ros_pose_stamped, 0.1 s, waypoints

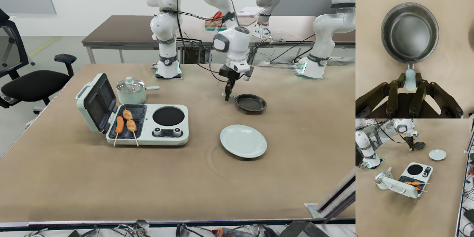R 347 349 34, -1 0 -100, 89 -46 -1, 29. Camera 1247 35 619, -77 2 -64, 2 100 0
pose: {position: {x: 0.3472, y: 0.3489, z: 0.0335}, orientation: {x: -0.853, y: -0.522, z: 0.002, w: 0.002}}
gripper: {position: 0.0291}

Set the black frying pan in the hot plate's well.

pose: {position: {x: 0.3447, y: 0.3449, z: 0.0838}, orientation: {x: -0.855, y: -0.518, z: 0.001, w: 0.001}}
gripper: {position: 0.0002}
